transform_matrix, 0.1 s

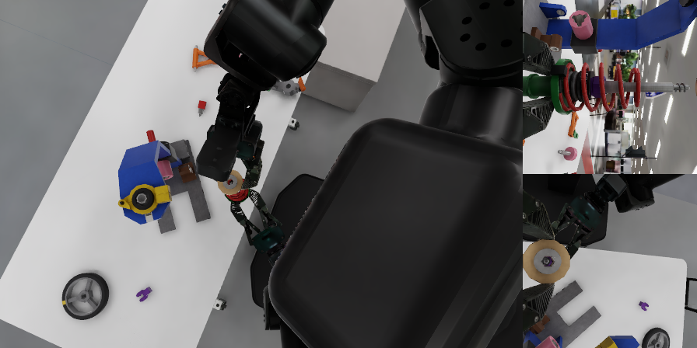R 259 -54 299, -3 47 -88, 100 7 1, 52. L 254 -56 111, 82 -57 1, -57 -82 2, 26. Camera 161 16 958, 7 -16 -98, -93 -38 0
right matrix: -0.064 0.998 -0.027 0.259 0.879 0.069 0.471 -0.054 0.472 0.006 -0.881 0.299; gripper: 0.052
left matrix: -0.001 -0.571 0.821 0.254 0.025 -0.821 -0.571 -0.056 1.000 0.020 0.015 0.111; gripper: 0.026

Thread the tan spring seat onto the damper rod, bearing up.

right matrix: -0.087 0.995 -0.040 0.259 0.877 0.096 0.470 -0.052 0.472 0.006 -0.882 0.295; gripper: 0.011
left matrix: -0.001 -0.571 0.821 0.254 0.024 -0.820 -0.571 -0.055 1.000 0.019 0.014 0.111; gripper: 0.000
